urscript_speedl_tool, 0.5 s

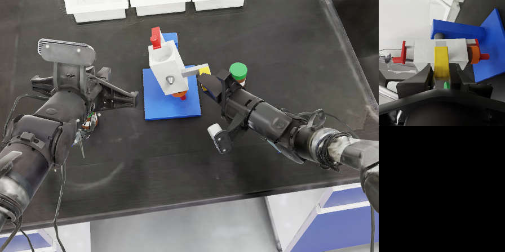R 32 675 521, -72 19 67, 25 97 -1, 20. L -153 558 452, 16 48 86, -98 0 19, 6. Camera 819, 0 85 53, 100 0 0

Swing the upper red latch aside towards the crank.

speedl(in_tool([0.002, 0.019, 0.002, 0.19, 0.53, 0.23]), a=5) # right
rq_move(207) # right
speedl(in_tool([-0.017, -0.068, 0.067, 0.11, -0.02, 0.07]), a=5) # left
rq_move(237) # left
